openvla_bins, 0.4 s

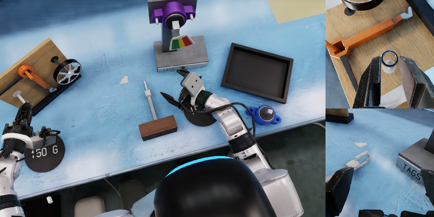R 27 -80 712, -79 -45 42, 56 -80 20, 82. L -369 -1 619, -5 -82 57, -35 55 76, 20. Camera 720, 0 -28 -96

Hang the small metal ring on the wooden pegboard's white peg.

128 128 128 128 128 128 255 124 128 127 128 128 128 40
